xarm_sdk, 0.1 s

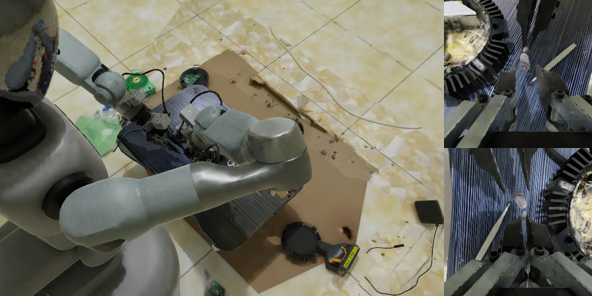R 367 7 70, -2 37 -93, 100 8 1, 5. L 355 42 75, 29 -68 -67, -92 -39 1, 20. Camera -34 -574 1187, 37 40 -84, 73 -68 0
right.set_servo_cartesian([366.9, 7.2, 70.5, 179.4, -22.0, 94.6])
right.set_gripper_position(46)
left.set_servo_cartesian([355.4, 42.4, 75.1, 179.4, -48.0, -66.4])
left.set_gripper_position(187)

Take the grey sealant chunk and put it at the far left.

right.set_servo_cartesian([366.8, 7.2, 70.4, 179.4, -22.0, 94.6])
right.set_gripper_position(0)
left.set_servo_cartesian([357.8, 35.2, 68.9, 179.3, -48.1, -65.6])
left.set_gripper_position(188)
